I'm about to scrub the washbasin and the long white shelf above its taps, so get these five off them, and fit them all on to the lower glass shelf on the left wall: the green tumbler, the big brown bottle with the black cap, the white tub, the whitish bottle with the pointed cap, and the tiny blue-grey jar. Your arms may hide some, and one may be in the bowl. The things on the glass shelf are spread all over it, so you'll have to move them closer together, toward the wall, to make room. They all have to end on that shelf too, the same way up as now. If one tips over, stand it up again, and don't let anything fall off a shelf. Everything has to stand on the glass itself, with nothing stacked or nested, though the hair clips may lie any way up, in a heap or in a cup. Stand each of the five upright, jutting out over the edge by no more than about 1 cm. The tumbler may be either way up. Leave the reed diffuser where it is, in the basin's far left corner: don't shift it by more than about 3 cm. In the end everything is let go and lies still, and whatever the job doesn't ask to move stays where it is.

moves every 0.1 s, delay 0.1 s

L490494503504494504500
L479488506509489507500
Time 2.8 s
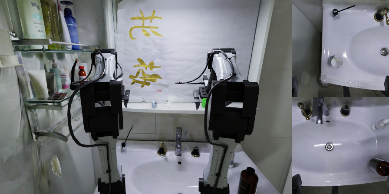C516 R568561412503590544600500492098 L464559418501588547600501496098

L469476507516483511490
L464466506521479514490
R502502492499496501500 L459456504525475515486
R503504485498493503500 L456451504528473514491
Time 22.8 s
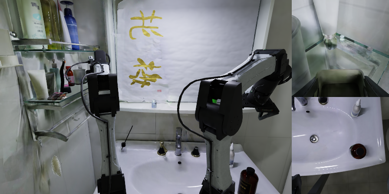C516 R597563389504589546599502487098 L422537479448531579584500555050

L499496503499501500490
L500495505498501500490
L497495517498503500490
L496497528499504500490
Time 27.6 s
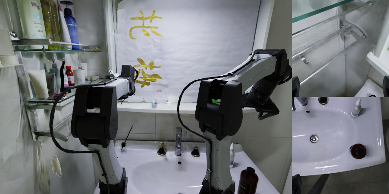C516 R597563389504589546599502487098 L455563437433534566572505570095

L519565476511483495500
L517565477512484496500
L517567478512486496500
L517568478513488496500
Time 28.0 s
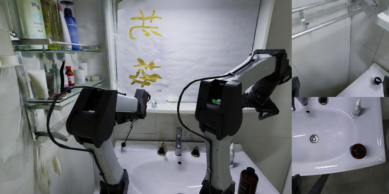C516 R597563389504589546599502487098 L463588429428535560565504576095

L516568477514490495500
L515568476514491495500
L515569475514493494500
L513569474513494495500
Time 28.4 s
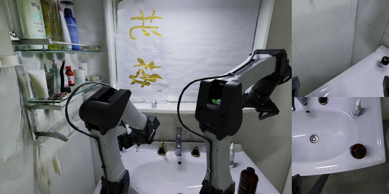C516 R597563389504589546599502487098 L468614420427536558562501578095

L512568472512496495500
L509563473509497494500
L508559473507498494500
L505547479505499495500
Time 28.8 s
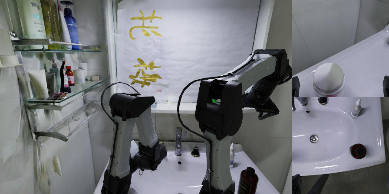C516 R597563389504589546599502487098 L471634411427537558562499578095

L504539482503499497500
L501525487501500499500
L500517490499500502500
L499509495
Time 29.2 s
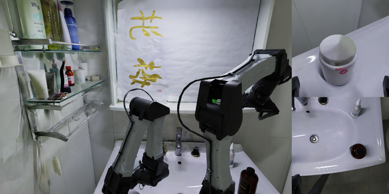C516 R597563389504589546599502487098 L471645406428538558563499578095

L498506497498499502500
L498503499
L499502499
hold
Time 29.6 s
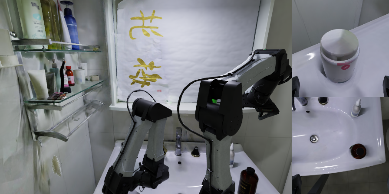C516 R597563389504589546599502487098 L471646406428539558562498578095

L498500499
L498500499
L498500499
L498500499499500503500
L498500499499500503500
L498500498498500503500
L498500498498500503500
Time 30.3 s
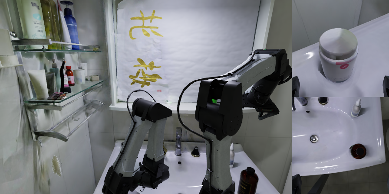C516 R597563389504589546599502487098 L472646406429539558562497578095

L498500498498500503500
L497500498498500503500
L497500498498500503500
L497500505500502504500
L497500511501503506500
L494502516502503505500
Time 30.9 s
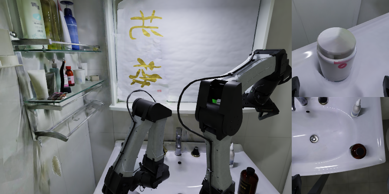C516 R597563389504589546599502487098 L472647407430539559563495578095

L491503520503503505500
L488507520502503504500
L488510520501503502500
L488510521502503502500
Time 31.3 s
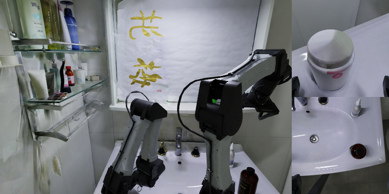C516 R597563389504589546599502487098 L467650412430538560563495577095

L489509521502503501500
L488510520502503501500
L487510517501502502500
L488511517
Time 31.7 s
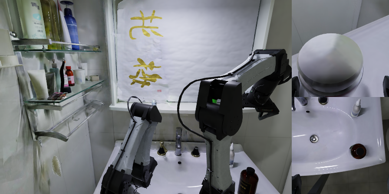C516 R597563389504589546599502487098 L462654415429538560563496577095

L491511519502501501500
L493510514501500500500
L493509508500499500500
L495507502499500501460
